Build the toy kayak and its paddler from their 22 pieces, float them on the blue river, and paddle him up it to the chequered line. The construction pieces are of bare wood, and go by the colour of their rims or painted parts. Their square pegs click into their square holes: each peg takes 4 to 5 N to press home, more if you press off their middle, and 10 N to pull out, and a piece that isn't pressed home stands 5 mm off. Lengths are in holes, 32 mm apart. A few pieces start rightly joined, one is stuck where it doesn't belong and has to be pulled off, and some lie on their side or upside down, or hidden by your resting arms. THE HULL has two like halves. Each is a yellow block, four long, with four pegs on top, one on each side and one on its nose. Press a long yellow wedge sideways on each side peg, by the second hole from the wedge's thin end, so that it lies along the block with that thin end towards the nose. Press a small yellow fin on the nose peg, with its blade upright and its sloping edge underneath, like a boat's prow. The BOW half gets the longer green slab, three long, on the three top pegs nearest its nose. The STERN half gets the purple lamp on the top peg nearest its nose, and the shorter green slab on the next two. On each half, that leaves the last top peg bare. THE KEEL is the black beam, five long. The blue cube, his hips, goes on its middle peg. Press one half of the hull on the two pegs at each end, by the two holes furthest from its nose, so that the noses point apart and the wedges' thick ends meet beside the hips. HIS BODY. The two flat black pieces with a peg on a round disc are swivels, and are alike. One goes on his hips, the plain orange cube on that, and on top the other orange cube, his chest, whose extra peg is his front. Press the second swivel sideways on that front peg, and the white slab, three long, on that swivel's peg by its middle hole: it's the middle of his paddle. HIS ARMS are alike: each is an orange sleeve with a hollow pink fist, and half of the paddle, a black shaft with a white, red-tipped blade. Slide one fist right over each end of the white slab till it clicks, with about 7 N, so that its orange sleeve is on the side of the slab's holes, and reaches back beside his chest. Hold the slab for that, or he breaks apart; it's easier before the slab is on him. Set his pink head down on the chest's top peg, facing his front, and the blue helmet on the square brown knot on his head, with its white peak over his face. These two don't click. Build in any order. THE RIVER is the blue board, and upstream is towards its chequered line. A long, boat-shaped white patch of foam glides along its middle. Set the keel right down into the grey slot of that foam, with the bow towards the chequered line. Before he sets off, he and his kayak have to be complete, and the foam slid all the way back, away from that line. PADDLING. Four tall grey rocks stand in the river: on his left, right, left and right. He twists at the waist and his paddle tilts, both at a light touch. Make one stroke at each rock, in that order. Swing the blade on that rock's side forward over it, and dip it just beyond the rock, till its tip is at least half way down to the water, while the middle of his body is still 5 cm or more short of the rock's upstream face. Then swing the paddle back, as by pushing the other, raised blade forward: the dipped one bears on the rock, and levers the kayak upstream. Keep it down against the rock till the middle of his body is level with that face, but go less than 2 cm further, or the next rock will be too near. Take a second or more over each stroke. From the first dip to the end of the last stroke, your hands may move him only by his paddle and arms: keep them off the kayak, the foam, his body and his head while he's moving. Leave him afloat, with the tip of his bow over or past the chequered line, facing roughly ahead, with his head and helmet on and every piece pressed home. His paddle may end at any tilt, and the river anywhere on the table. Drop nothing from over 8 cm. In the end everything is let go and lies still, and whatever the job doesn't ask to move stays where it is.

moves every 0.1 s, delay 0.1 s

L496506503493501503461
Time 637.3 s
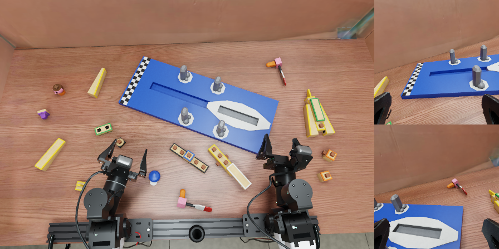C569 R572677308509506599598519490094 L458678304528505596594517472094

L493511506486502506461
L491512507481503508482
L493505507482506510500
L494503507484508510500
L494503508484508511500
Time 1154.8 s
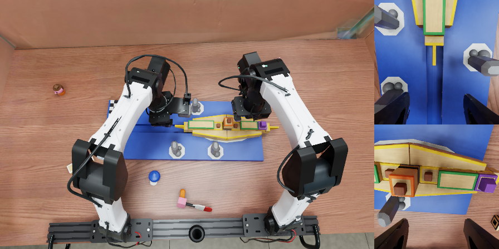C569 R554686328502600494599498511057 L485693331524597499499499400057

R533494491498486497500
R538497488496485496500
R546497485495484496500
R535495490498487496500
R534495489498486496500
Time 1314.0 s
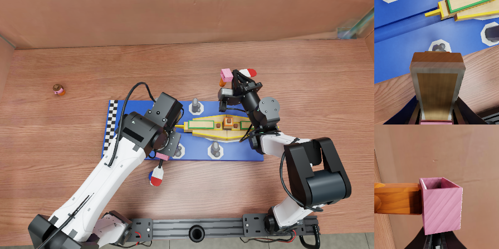C569 R535669361453491588514401497009 L485676304511597519595496468031

R456495475512476488492 L493504501501498505490
R457497475512476488492 L493504501501498505490
R457497475513476489492 L493504501501498505490
R458497475514476489492 L493504501501499505490
R458498476513476489492 L493504501501499505490
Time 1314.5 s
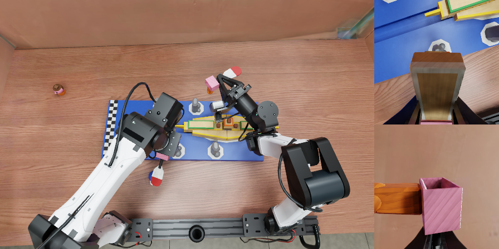C569 R521664351429484568506402483009 L485677304510598520595497468031

R458499478513476489492 L494503501501499504490
R458496480515476489492 L495502501500499503490
R459497480516476489492 L496502500500499503490
R459498480516476490492 L496502501501499503490
R460500479515476490492 L496502501500499503490
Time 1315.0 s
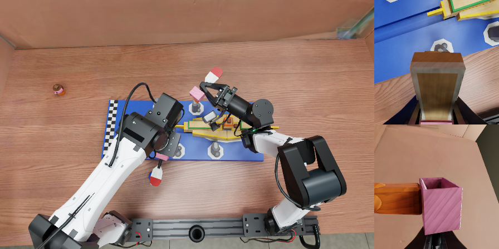C569 R507660342410483541502406466009 L484677304509598520595497468031

R460502479515477490492 L496502501500499503490
R461503479515477490492 L496502501500499503490
R462504480515478490492 L496502501500499503490
R473506486512483493492 L496502501500499503490
R483513494507490495492 L497502500
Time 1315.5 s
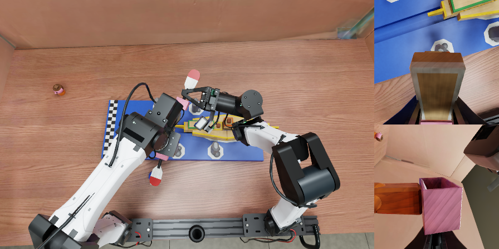C569 R496657335402488515504412453009 L484677304509598520595498468031

R490521502501495496492 L497502500
R489519499501496497492 L498502500
R488513495502497498492 L499502500
R487509492503497499492 L499502499
R489509492503497499492 L499502499
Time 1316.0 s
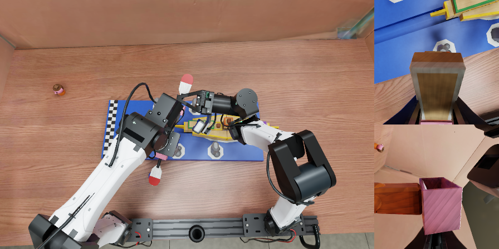C569 R493660333401490509504413452009 L484677304508598521595499469031

R491509492503498499492 L499502499
R492509492503498499492 L499502499
R492509491502498499492 L499502499
R493507491503498499492
R494506492502499499492
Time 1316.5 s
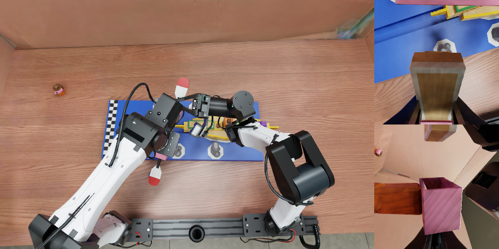C569 R491662330401491507505414450009 L483677304507598521595499469031

R495505494
R496503496
R497503498
R497503498
R497504498
R497504498
R497504498
R497503498
R497503498
R498503499
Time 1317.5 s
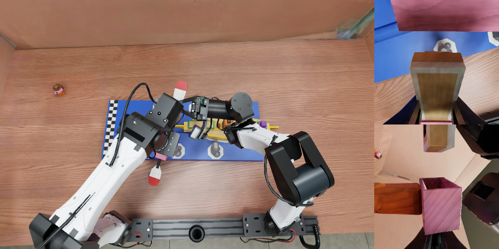C569 R490662328401491506505414449009 L483677304507598520595500469031

R499502500
R499502500
R498502500
R499502500
R499502500
R498502500
R499502500
R499502500
R498502500
R499502500
R499502500
R498502500
R499502500
R499502500
R499502500
R496504496500500501492
R493506492500501502492
R493513495497501501492
R495519502494502499492
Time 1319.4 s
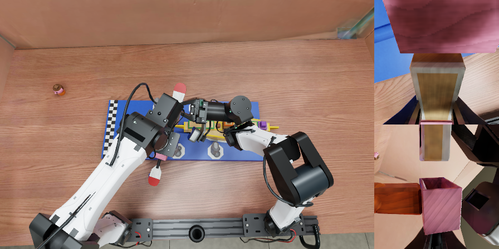C569 R489662325401490504507415447009 L483677304507598520595500469031

R497521508493502498492
R497521508493502498492
R497512503496502499492
R498501497499502501492
R498501497
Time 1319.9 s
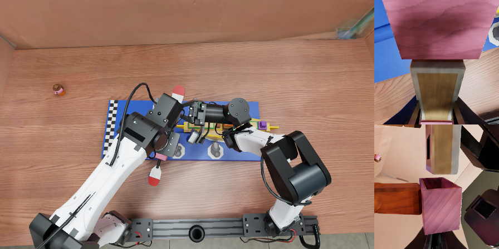C569 R488665325401491505506414449009 L483677304507598520595500469031

R498499499
R499498502
R499498502
R499498502
R499498502
R499499501
R499499501
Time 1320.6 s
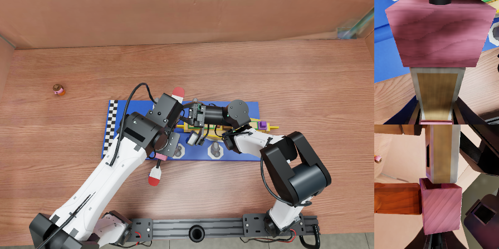C569 R488665325401490506506414449009 L483677304507598520595500469031

hold
hold
hold
hold
hold
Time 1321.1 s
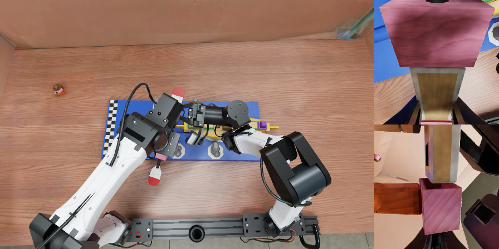C569 R488664325401490506506414449009 L483677304507598520595500469031

hold
R502507505498501499492
R504513508496501498492
R505517510495502498492
R502508504497500499492
R498498497499498500492
R499498497
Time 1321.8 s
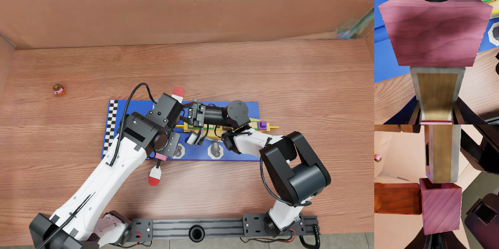C569 R488665325401490507506414450009 L483677304507598520595500469031

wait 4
R500500499
R500500498
R499501497
R499501496
R499502496
R498503495499498500492
R498503495
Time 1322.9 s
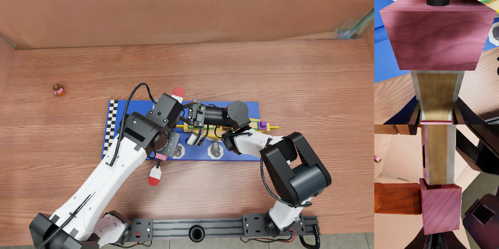C569 R488664324401489506506414450009 L483677304507598520595500469031

R497505495
R497507494498498499492
R497507494498498499492
R496508493498498498492
R496508492498497498492
